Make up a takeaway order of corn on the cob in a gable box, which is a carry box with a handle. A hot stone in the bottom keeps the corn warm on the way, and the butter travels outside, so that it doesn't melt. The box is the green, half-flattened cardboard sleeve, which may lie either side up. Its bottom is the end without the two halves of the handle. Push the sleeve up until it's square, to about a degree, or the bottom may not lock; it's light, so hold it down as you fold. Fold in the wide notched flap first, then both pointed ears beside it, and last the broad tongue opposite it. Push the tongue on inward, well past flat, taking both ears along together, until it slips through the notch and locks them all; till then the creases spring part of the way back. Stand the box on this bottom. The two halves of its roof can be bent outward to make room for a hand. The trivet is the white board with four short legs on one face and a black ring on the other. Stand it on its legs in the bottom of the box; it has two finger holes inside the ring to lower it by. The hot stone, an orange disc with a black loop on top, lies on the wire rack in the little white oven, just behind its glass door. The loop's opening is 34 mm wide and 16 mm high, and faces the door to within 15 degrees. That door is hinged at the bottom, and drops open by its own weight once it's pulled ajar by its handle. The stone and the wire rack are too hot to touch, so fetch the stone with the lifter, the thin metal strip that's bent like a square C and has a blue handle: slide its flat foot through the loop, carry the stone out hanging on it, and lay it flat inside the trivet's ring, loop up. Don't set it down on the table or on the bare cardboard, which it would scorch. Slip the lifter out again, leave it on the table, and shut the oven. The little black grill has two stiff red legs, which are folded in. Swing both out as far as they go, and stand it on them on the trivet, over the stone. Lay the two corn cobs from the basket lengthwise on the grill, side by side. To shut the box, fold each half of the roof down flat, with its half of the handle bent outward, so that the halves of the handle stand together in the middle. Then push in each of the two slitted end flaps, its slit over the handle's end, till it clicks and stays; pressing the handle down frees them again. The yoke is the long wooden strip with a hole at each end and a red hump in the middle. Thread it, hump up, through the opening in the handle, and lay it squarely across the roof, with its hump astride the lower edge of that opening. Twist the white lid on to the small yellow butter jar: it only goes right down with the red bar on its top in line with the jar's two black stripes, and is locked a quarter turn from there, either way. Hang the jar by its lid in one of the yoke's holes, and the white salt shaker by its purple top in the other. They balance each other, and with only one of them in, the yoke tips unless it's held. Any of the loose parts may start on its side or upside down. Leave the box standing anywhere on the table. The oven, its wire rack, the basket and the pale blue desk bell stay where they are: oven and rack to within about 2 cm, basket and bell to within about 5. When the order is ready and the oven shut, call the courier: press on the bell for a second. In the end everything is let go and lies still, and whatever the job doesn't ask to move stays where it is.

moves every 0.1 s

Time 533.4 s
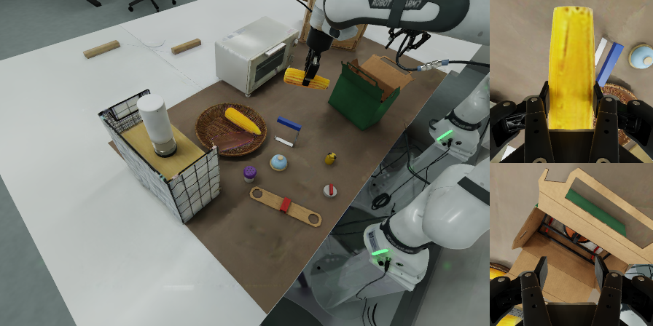C555 R650618470464591480587524456056e784550434 L558621420496600499481498402044e634549327

R518497504499490511500 L540485513500513496490
R519496505499489512500 L545483516500514496490
R517497503499492510500 L537486514501511496490
R517497503500492510500 L539484515501512496490
R517498503500490511500 L540482516501512495490
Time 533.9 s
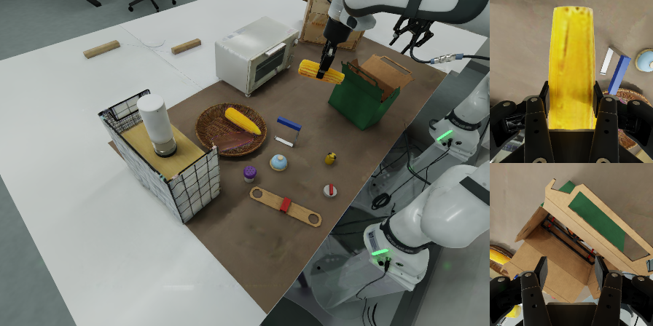C555 R655617473456586475588535467056e790551434 L570617425495600499470497405044e638549325

R518498504500489513500 L545480518500514495490
R516499503499492510500 L537483516500512495490
R516500503499492510500 L538482517500512495490
R516500502500491511500 L540482518500513495490
R517500504500489513500 L544481520500514495490
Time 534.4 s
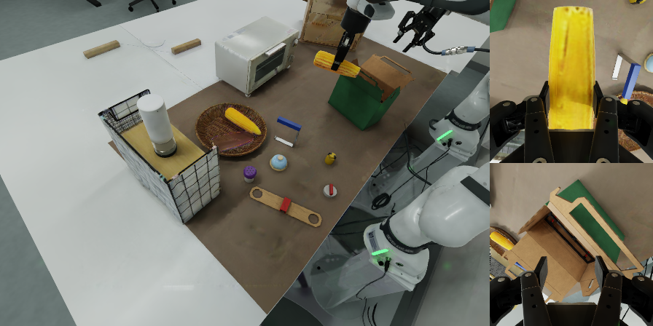C555 R659617477449580470586546477056e795553434 L583612430495600498459497409044e641549325

R515500502500492511500 L537484517501512495490
R515501502500492511500 L539485517500512495490
R515502501501491512500 L541486518500513495490
R517502503501490514500 L546485520500515495490
R514502501500492511500 L538487517500512495490
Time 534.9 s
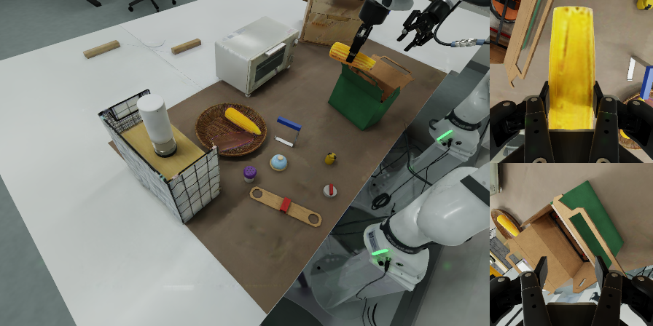C555 R664617481442574465581558487056e800554436 L596607436495600499448497415044e642549325

R514502501500492512500 L540490518500513494490
R514502501501492512500 L541492519499513494490
R516502502501491514500 L547493522499515494490
R513502500500493511500 L538494519499513494490
R514502500500493512500 L540496521499513494490
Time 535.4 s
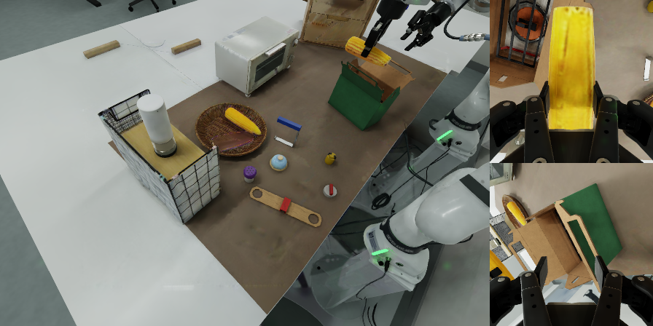C555 R668618485436566461573568496056e804556437 L609605441495600500438497421044e644549326

R514502500501492513500 L541498522499514494490
R515503502501491515500 L546499524499515494490
R513502499500493512500e514506505 L538499521499513494490
R513502499500492512500e513506505 L539500521498513495490
R514502498501491513500 L540501523498514495490
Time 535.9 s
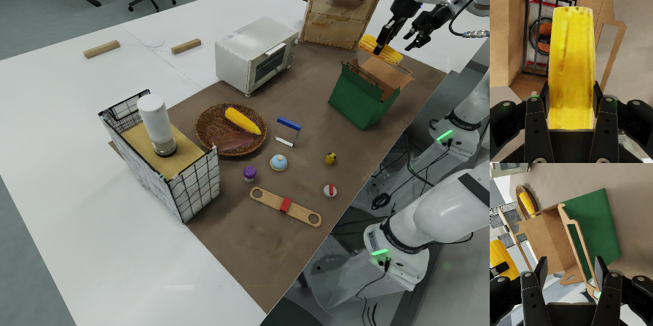C555 R672619488430558458562578504056e807557439 L623606446496600501429498430044e644549328

R516502501501490514500 L545502525498515495490
R514501499500492511500 L536502521498513496490
R515501499500492513500 L533509520498512496490
R515502499501491516500 L530515519498512497490
R515502499501491516500 L526517519499512497490
